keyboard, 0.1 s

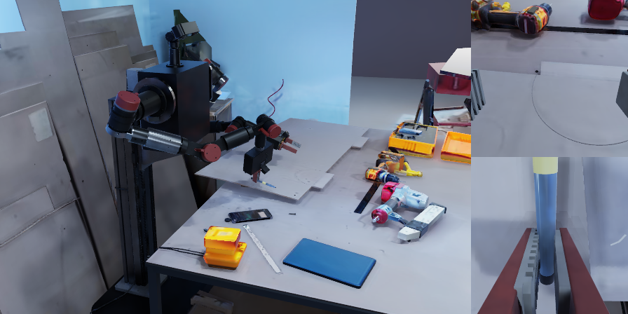R 87 787 1896, -6 95 31, -64 20 -74, 7. L 278 728 2118, 89 34 -31, -34 2 -94, 70. Camera 862, 0 34 94, 100 0 0

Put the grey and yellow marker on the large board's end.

R> d3 f1 e1 x7
